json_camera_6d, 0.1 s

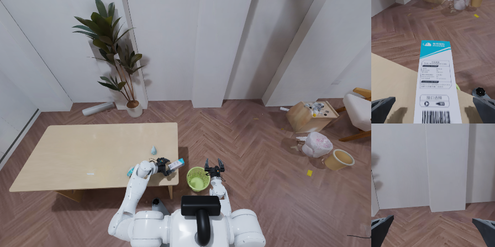R 216 285 1231, -2 -70 71, 100 5 7, 85. L -114 329 1220, 66 10 75, 50 69 -53, 82. Camera 1214, 2 -62 -78
{"right": {"position": [0.216, 0.285, 1.231], "rotation": [0.084, -0.708, -0.701, 0.996, 0.049, 0.070], "gripper": 0.085}, "left": {"position": [-0.114, 0.329, 1.220], "rotation": [0.564, -0.722, -0.402, 0.500, 0.685, -0.529], "gripper": 0.082}}

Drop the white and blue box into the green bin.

{"right": {"position": [0.216, 0.285, 1.231], "rotation": [0.084, -0.708, -0.701, 0.996, 0.049, 0.070], "gripper": 0.085}, "left": {"position": [-0.098, 0.330, 1.236], "rotation": [0.560, -0.726, -0.399, 0.509, 0.681, -0.527], "gripper": 0.075}}
